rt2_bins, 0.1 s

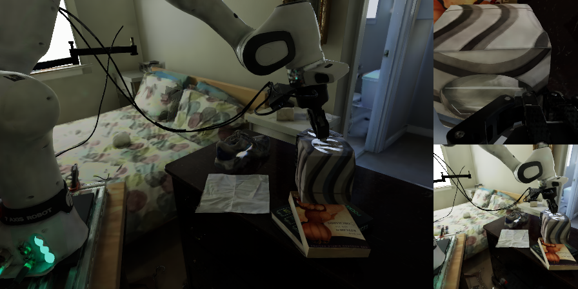R 676 8 200, 27 -12 -96, 35 94 -2, 9. Camera 267 -551 525, 20 88 -44, 97 -25 -6

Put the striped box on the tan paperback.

0 128 124 127 129 129 129 255
